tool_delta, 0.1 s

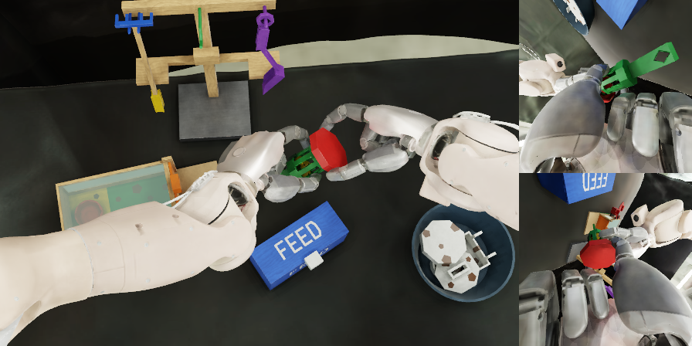R 116 887 328, -71 67 -23, 5 -27 -96, 69, tips -56 -59 202, -54 -144 201, -22 -78 97, -3 -80 91, 16 -86 80. L 77 909 322, 69 72 11, -24 8 97, 41, tips -47 73 197, -46 125 198, -25 79 98, -3 80 94, 15 86 83. Camera 1055, 0 95 32, 100 0 0

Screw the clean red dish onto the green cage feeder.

R499503500500500522483t500500500l500500500 L500500500500500500482t500500500i500500500
